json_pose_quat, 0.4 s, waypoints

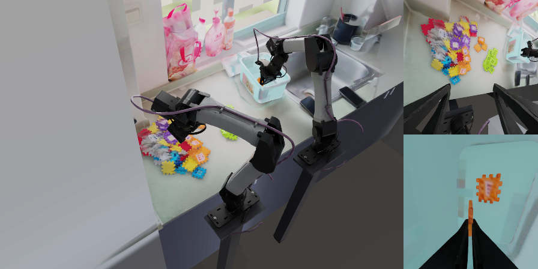R 436 -303 59, 25 24 -94, -12 -95 -27, 5. L 247 255 273, 45 -38 -81, 2 -90 44, 71. Camera -376 655 1093, 52 -38 -76, -58 -81 1
{"right": {"position": [0.436, -0.303, 0.059], "rotation": [0.131, -0.982, 0.078, -0.115], "gripper": 0.005}, "left": {"position": [0.247, 0.255, 0.273], "rotation": [0.216, 0.948, 0.062, 0.224], "gripper": 0.071}}

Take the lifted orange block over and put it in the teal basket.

{"right": {"position": [0.432, -0.305, 0.056], "rotation": [0.133, -0.981, 0.090, -0.110], "gripper": 0.000}, "left": {"position": [0.232, 0.294, 0.285], "rotation": [0.123, 0.945, -0.079, 0.293], "gripper": 0.072}}
